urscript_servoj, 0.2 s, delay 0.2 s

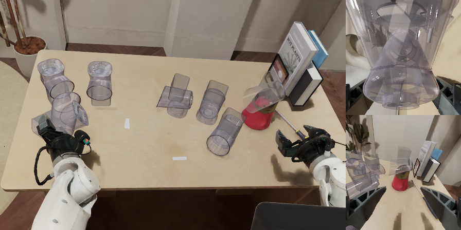R joints -97 -69 98 -114 6 37 15, 521 -264 168, 92 12 -37, 20 -96 18, 85. L joints 93 -56 -78 -85 17 26 24, 516 454 81, 87 48 -15, 10 -46 -88, 68. Camera -27 188 851, 63 -10 -77, 2 -99 14
servoj([-1.6934, -1.2117, 1.7051, -1.9912, 0.1038, 0.6424, 0.2624]) # right
rq_move(0) # right
servoj([1.6207, -0.9792, -1.3600, -1.4798, 0.2960, 0.4461, 0.4189]) # left
rq_move(50) # left

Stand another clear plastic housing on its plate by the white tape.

servoj([1.5707, -0.9208, -1.1645, -1.5340, 0.5045, 0.5933, 0.3711]) # left
rq_move(172) # left
